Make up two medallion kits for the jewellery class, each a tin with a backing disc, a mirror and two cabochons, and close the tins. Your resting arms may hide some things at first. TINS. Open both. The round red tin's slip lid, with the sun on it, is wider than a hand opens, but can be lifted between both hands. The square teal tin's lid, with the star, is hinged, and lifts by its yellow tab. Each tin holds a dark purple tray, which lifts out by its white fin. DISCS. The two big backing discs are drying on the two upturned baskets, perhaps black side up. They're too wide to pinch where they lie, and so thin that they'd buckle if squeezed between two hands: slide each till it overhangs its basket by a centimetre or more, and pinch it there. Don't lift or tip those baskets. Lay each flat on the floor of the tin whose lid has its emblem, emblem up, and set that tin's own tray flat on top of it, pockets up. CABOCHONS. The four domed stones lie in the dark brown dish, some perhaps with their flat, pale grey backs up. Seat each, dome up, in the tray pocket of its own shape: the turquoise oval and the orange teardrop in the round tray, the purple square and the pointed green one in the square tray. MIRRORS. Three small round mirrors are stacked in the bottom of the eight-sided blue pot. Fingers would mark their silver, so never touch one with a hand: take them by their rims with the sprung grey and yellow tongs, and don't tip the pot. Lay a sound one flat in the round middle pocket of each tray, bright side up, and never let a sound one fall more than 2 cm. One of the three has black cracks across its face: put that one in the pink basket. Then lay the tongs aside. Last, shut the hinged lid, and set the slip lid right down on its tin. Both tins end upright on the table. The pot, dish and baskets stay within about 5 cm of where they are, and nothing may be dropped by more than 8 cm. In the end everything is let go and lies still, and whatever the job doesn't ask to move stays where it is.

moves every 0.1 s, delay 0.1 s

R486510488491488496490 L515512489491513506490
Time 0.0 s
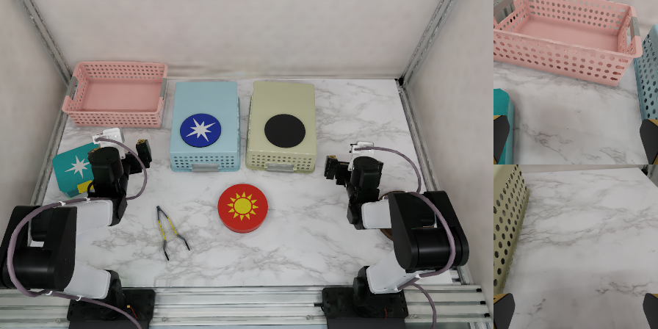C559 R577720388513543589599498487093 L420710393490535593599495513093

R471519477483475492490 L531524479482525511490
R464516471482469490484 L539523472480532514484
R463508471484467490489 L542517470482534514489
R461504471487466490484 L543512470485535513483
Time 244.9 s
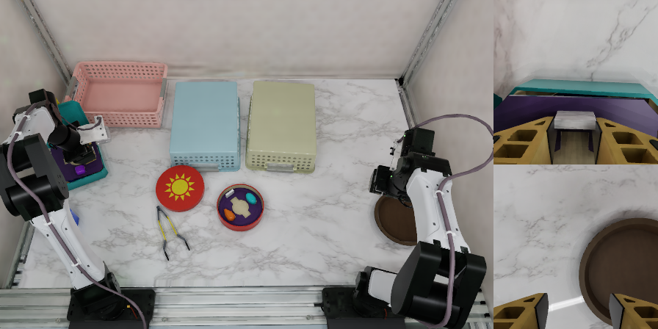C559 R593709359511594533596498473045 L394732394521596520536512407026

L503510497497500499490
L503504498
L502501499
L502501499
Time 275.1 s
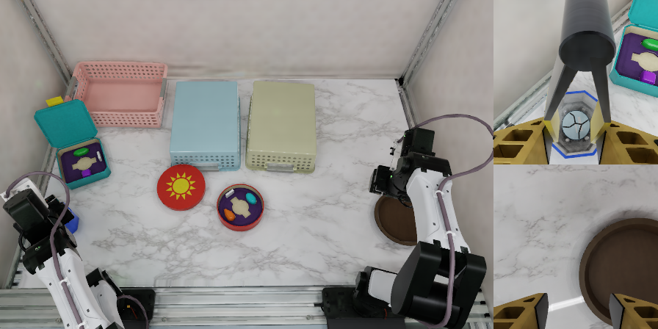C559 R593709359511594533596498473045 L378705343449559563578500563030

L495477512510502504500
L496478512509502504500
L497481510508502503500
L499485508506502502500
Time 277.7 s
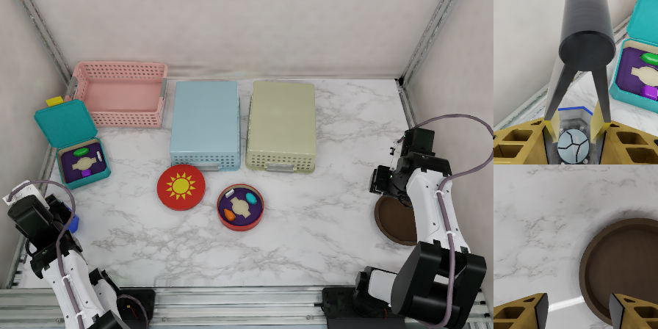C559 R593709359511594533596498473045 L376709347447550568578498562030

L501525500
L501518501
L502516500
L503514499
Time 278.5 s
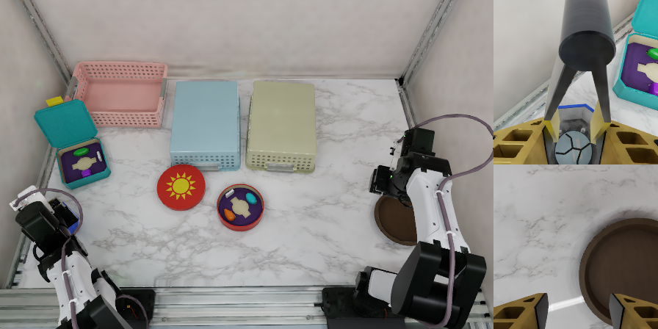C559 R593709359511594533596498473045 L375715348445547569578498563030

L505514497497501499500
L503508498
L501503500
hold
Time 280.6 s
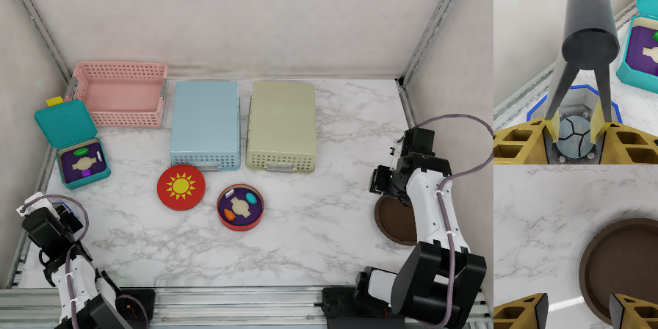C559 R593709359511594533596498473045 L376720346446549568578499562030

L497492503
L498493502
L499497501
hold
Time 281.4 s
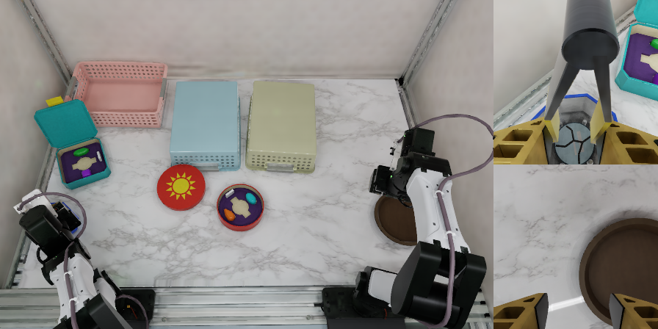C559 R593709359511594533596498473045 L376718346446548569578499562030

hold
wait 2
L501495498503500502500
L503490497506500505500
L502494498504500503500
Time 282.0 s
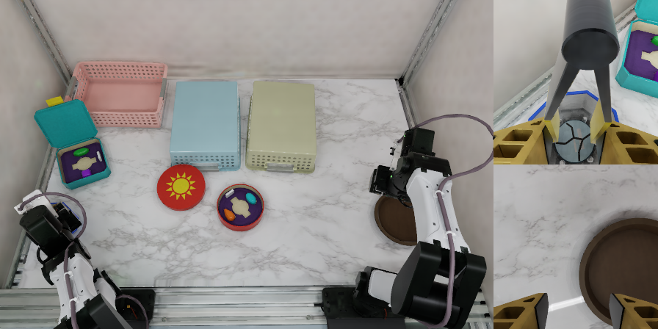C559 R593709359511594533596498473045 L376718346446548569578499562030

L503503499501501500500
L502515498496500496500
L502517499495501496500
L502512499497501497500
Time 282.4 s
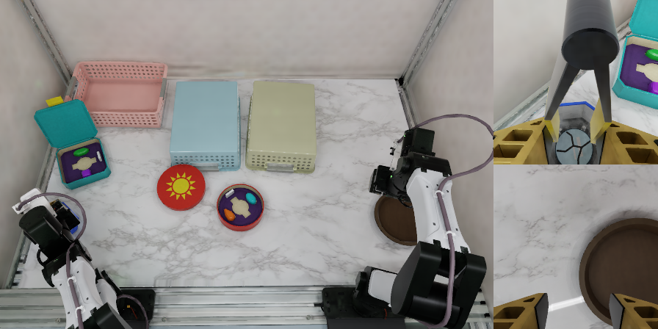C559 R593709359511594533596498473045 L376715347445545570578499562030

L501506500
L501502500
L501502501
L501502501
L501502500
hold
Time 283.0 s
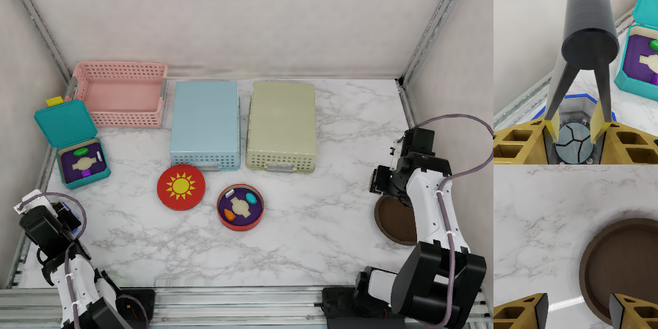C559 R593709359511594533596498473045 L376717346446548569578499562030

hold
hold
hold
hold
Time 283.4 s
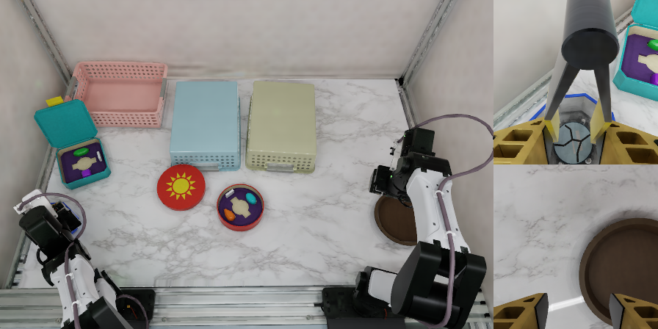C559 R593709359511594533596498473045 L376717346447548570579498562030

hold
L500501500500500500489
L500501500500500500489
L500500500500500500493
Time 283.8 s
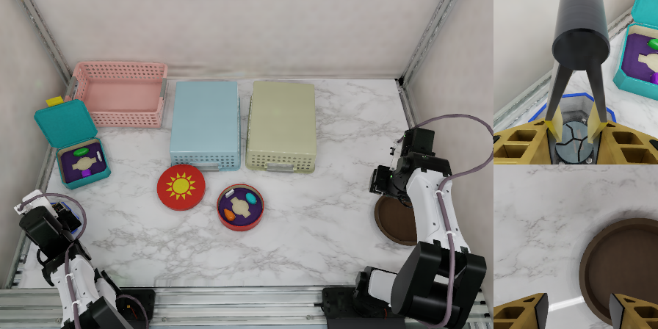C559 R593709359511594533596498473045 L376718346446548570579498562026

L500500500500500500493
L500500500500500500493
L501499500
L501498499499500499504
L501496499
L502496499498500498490
L502492498497500498490
L502489498497500498504
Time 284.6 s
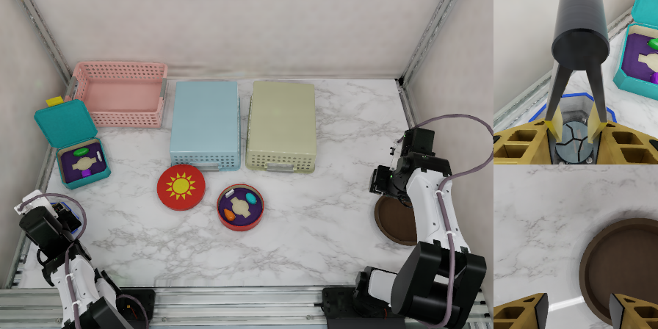C559 R593709359511594533596498473045 L376718346447548570579498562026

L503485498497500497500
L503484497496500497500
L503478497496500497500
L503475497497499497500
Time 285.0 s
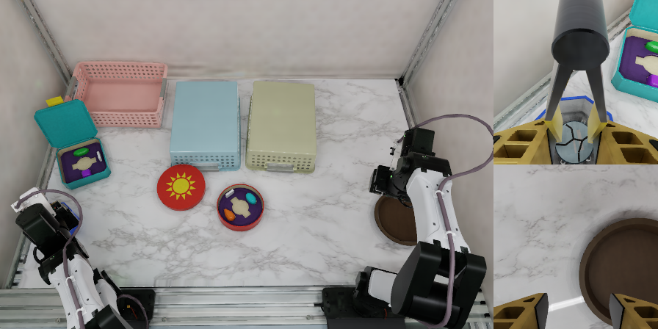C559 R593709359511594533596498473045 L376714346447549569579498561026

L503472497496499497500
L504473495496499496500
L504466496496499496500
L506459497496500497500
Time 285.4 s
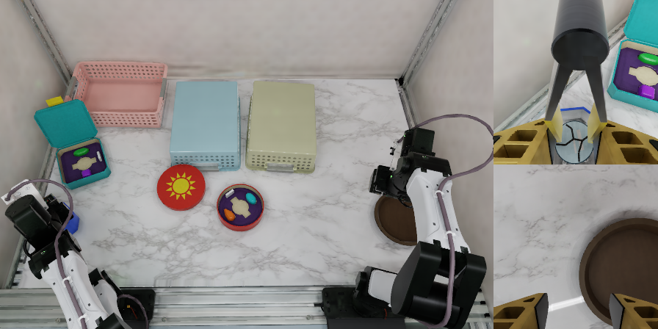C559 R593709359511594533596498473045 L376705346447550569579498561026

L508445508497503498500
L510437518498506499500
L511436528499508499500
L510443531498507499500
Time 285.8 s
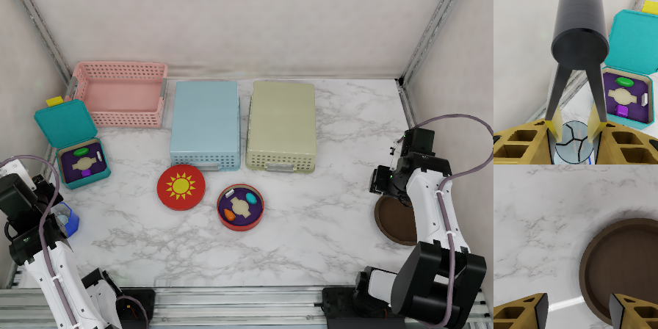C559 R593709359511594533596498473045 L378684352451546574583499555026

L513458537498506498500
L515467543499506499500
L518481551499506499500
L519488557499506499500
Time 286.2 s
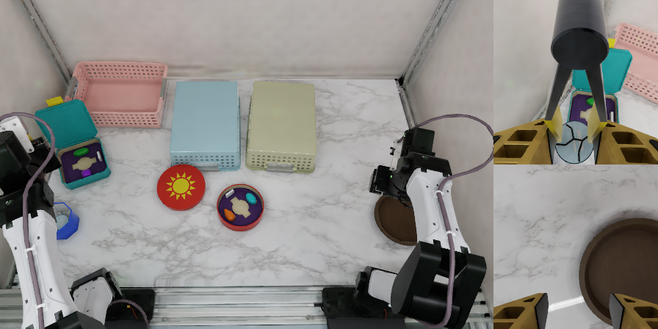C559 R593709359511594533596498473045 L384671368462547580590499543026

L520489561501506500500
L519483565504506501500
L518480567505506501500
L519479569506506501500
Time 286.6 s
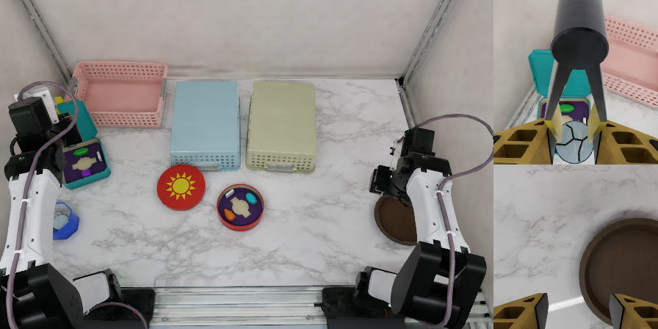C559 R593709359511594533596498473045 L393675388475553581595499531026

L520480569505507501500
L521482569505508500500
L522484569504508500500
L524486569503509500500
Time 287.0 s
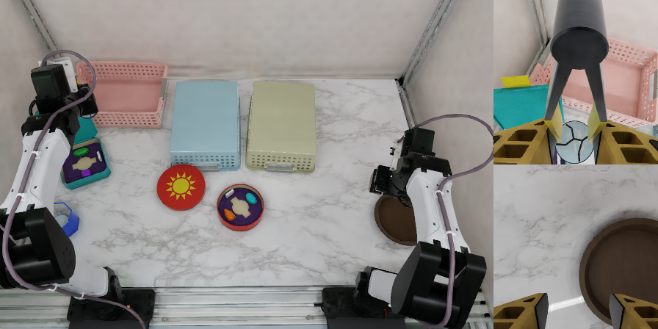C559 R593709359511594533596498473045 L400674410483553583598499521026

L528488569503511500500
L530489569502512500500
L529496565501512500500
L528503562500512500500
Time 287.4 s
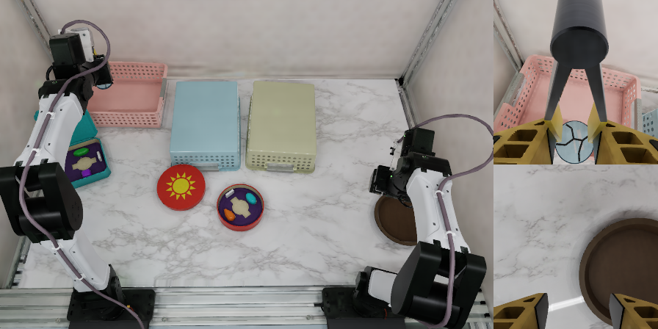C559 R593709359511594533596498473045 L407672433491549587599498511026

L526521554500509501500
L524534550499507501500
L522545542500505501500
L519543540503504501500
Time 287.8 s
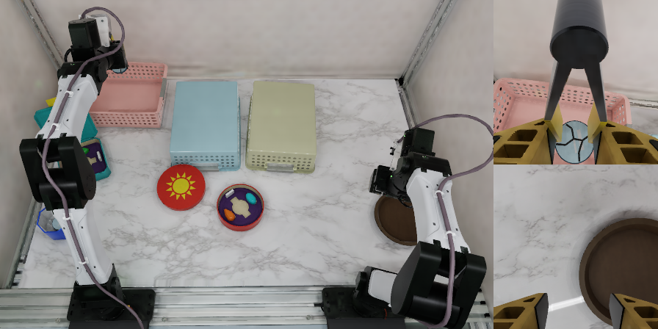C559 R593709359511594533596498473045 L413680451498549587600498503026

L514534527505503501500
L510526518506502501500
L508526511505502500500
L507533508503502500500
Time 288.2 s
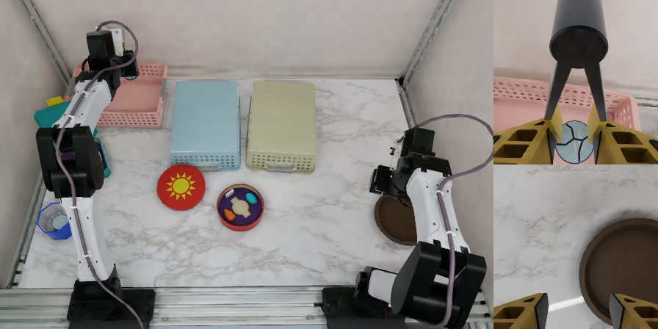C559 R593709359511594533596498473045 L415693457500549587600498501026

L507541506
L507546505
L506549503500501501500
L506548503499501501500
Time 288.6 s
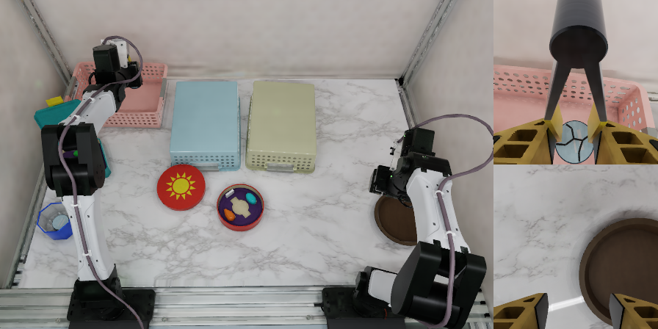C559 R593709359511594533596498473045 L416704458501548588600498501026

L506541503
L506535503499501500500
L506526502
L506520502499501500500
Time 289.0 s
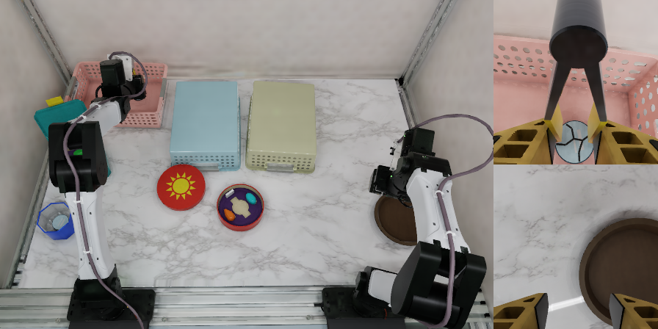C559 R593709359511594533596498473045 L416716457501550587600498501026

L506515502
L506513502
L506512501
L506512501
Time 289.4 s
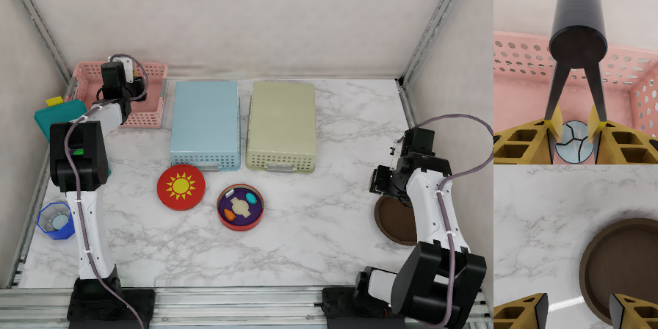C559 R593709359511594533596498473045 L416718457500549587600498501026

L506511500
L505507500499501500490
L504501500
L501499501500500500504
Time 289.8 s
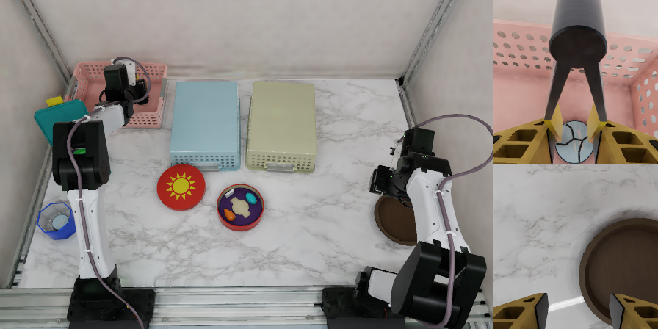C559 R593709359511594533596498473045 L417721457501551586600498500026

L500499500
hold
L499499500500500500490
L499500500500500500507
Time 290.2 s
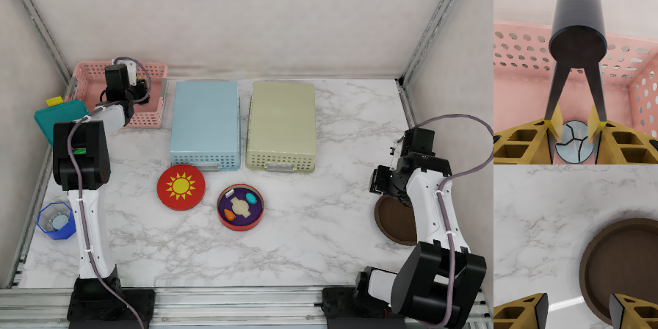C559 R593709359511594533596498473045 L417721457501551586600498500026

L500501501
hold
hold
L499501501500499500514
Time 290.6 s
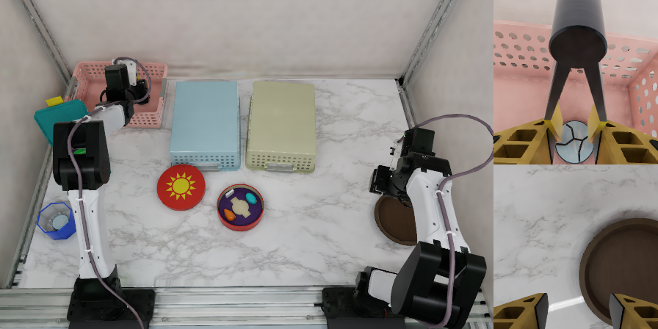C559 R593709359511594533596498473045 L417721457501551586600498500026

L499500501
L500500501500499500496
L499500500499499500489
L499500500499499500495
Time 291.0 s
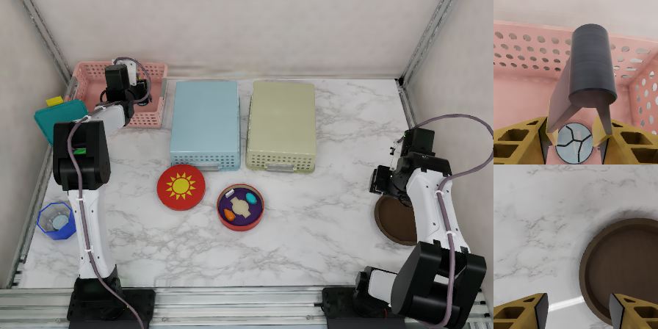C559 R593709359511594533596498473045 L418721457501550586600498500032

hold
L499497500500500500500
L499494500
L499489500501500500500
L499485501502500500500
L499479501503500500500
L499473501504500500500
L499465500505500501500
L499457498506500501500
L499448496504500500500
L499440494502499500500
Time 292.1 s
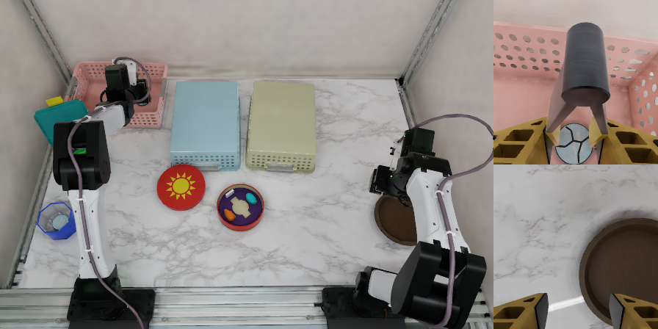C559 R593709359511594533596498473045 L418721457501550586600498500029

L500429494
L499423495502500500500
L499419491
L497420487502499500500
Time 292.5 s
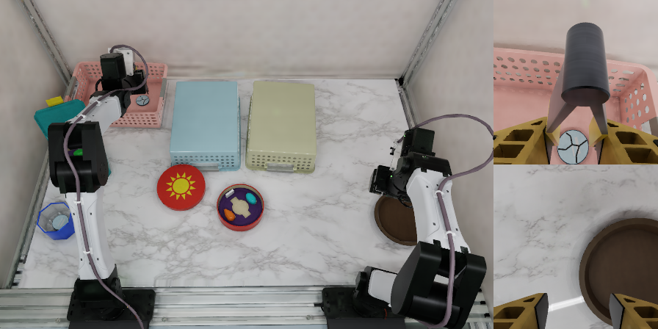C559 R593709359511594533596498473045 L418709458502550586600498499029

L491416472503498500500
L486410461505496501500
L479417447505494501500
L475430437504492501500
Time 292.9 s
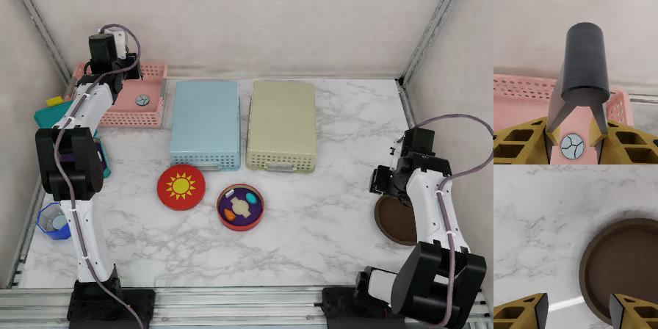C559 R593709359511594533596498473045 L418688454502547588600498499029

L467459428500488500500
L462480424498485500500
L463493420497484499500
L465493419498484499500
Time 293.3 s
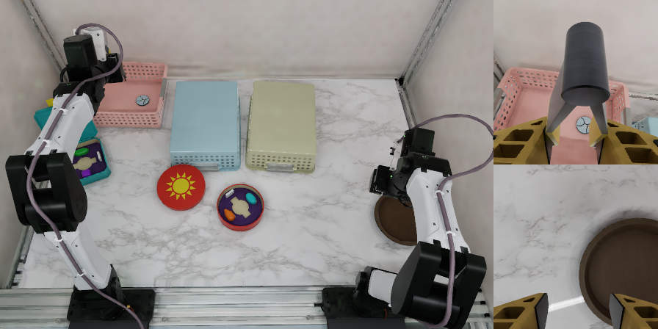C559 R593709359511594533596498473045 L411676435495546589600498507029

L466488420499484500500
L466485420500484500500
L466489418499484500500
L467495417498485499500
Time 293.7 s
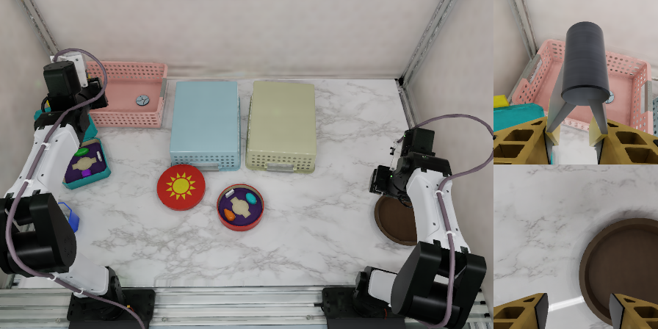C559 R593709359511594533596498473045 L402675412484547587598499519029

L469502416496485499500
L472505416495486498500
L475506416495487498500
L476506417496487498500
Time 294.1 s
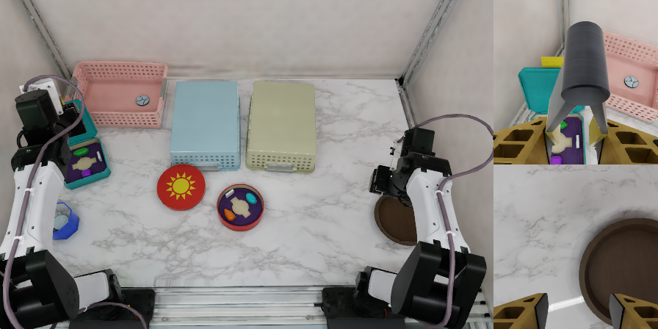C559 R593709359511594533596498473045 L392673389472548583595499532029

L478508422497488498500
L480511427498489499500
L483525434498489499500
L486537439498489499500
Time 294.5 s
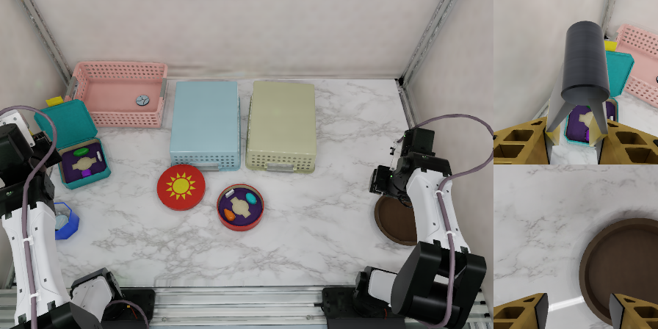C559 R593709359511594533596498473045 L381672366458546578587498549029

L489548449498489500500
L490551458500490501500
L496548474501494501500
L499540486502498502500
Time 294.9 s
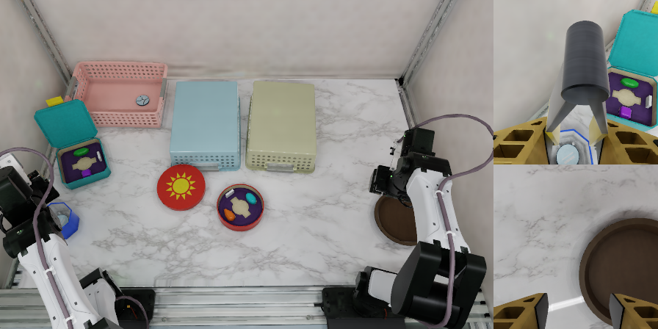C559 R593709359511594533596498473045 L375689349448551569579498561029

L501524496503501503500
L501513498503501503500
L500500499504501504500
L499495499505501504500
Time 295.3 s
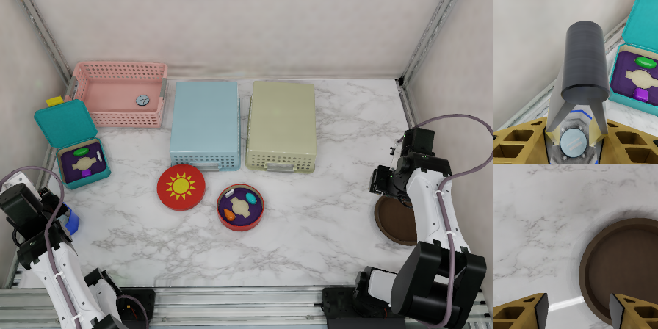C559 R593709359511594533596498473045 L376700347448554566578498562029

L500495499504501504500
L500496498504501503500
L501497498503501503500
L501497498503501503500
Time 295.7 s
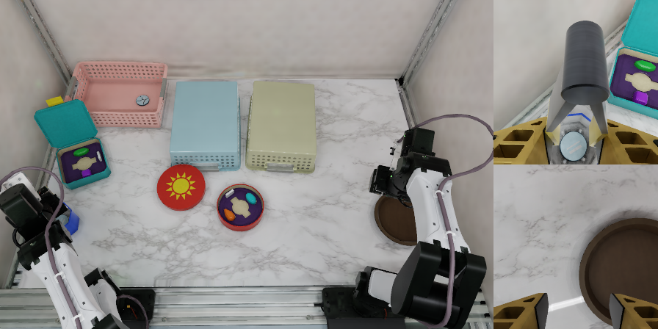C559 R593709359511594533596498473045 L375700347448552567578498562029

L501497498502501502500
L500498499
hold
hold
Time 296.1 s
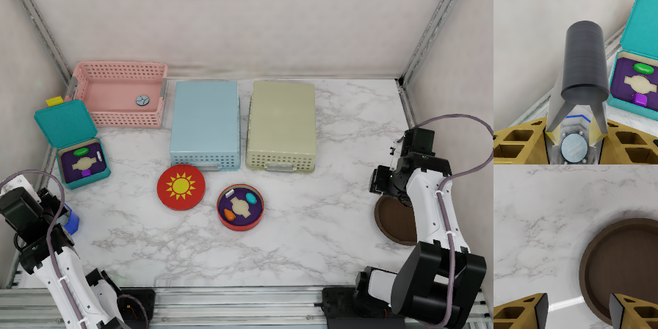C559 R593709359511594533596498473045 L376699346447550569579498562029

hold
hold
hold
L499511501
L499522503498499498500
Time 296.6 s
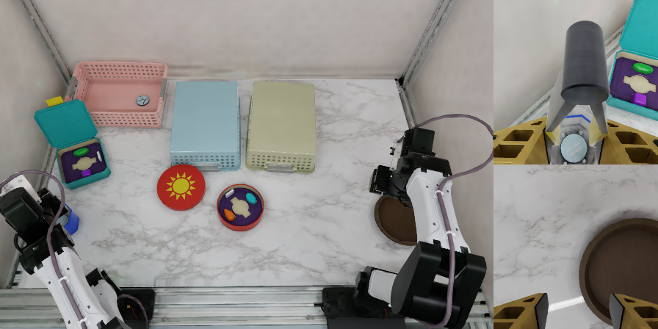C559 R593709359511594533596498473045 L376699347448550569579498561029

L499529502
L498526503
L497526502
L497527502
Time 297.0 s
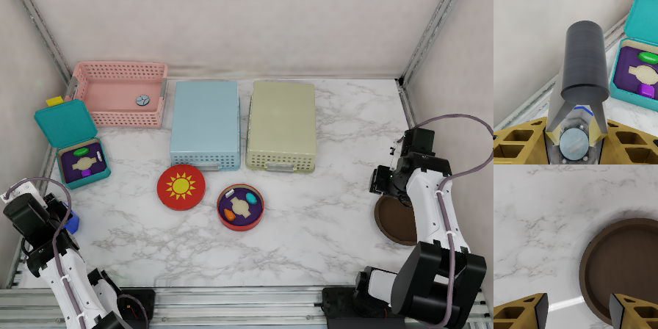C559 R593709359511594533596498473045 L376708346448552568579498561029

L496521502
L496515503
L495507503502499502500
L496504503502499502500
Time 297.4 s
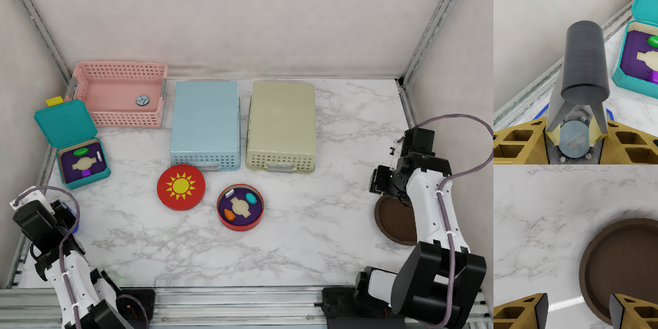C559 R593709359511594533596498473045 L376716346449552568579498561029

L497502502
L498502502
L499502501
L500503501
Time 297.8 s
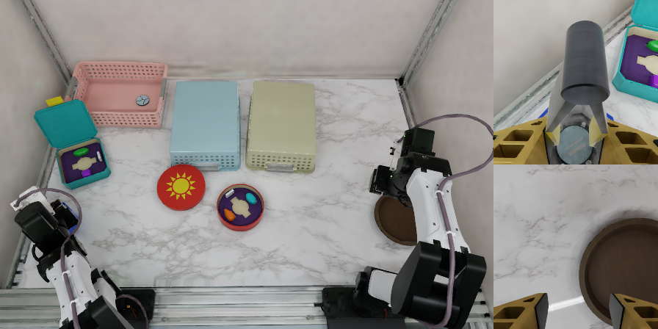C559 R593709359511594533596498473045 L375716347448550569579498561029

L500504500
L500504500
L500504499
L500502500
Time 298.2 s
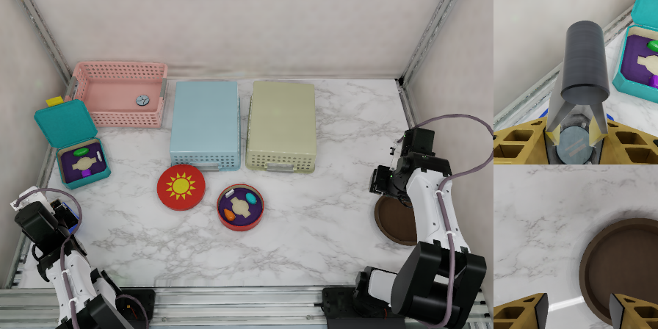C559 R593709359511594533596498473045 L375716347448550569579498561029

hold
hold
hold
hold
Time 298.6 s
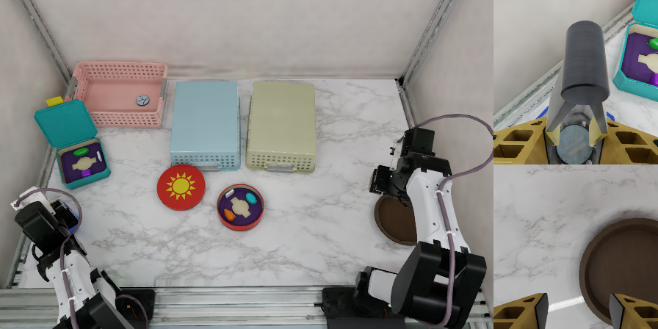C559 R593709359511594533596498473045 L375717347448551569579498561029

hold
L499501500
L499502500499499499500
L499502500
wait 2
L499498501
